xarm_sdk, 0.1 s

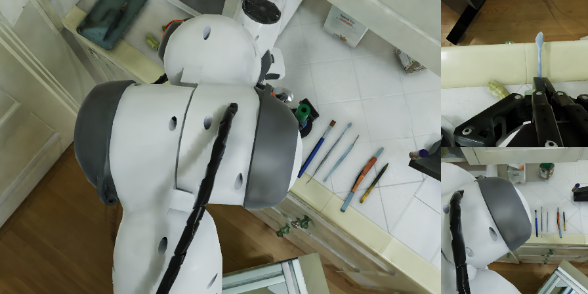R 451 -183 48, -14 22 -97, 81 59 1, 5. Camera 109 -94 1107, 23 -5 -97, -23 -97 0
arm.set_servo_cartesian([450.9, -183.0, 47.5, 179.1, -15.0, 126.1])
arm.set_gripper_position(49)

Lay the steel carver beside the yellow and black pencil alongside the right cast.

arm.set_servo_cartesian([462.7, -194.1, 26.7, 180.4, -16.2, 125.3])
arm.set_gripper_position(0)
